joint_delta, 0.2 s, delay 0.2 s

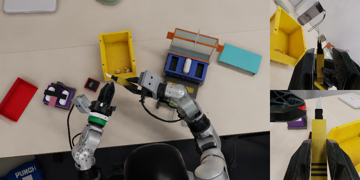R joints -41 -22 10 -15 20 45 40, 331 15 141, 45 86 -25, 89 -46 0, 20. L joints -15 10 10 -33 -80 40 18, 327 71 166, 89 -46 -1, -26 -52 81, 24. Camera 92 33 930, 26 -5 -96, -18 -98 0

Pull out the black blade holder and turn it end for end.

R496501493498504495501480 L469485479532527488490501
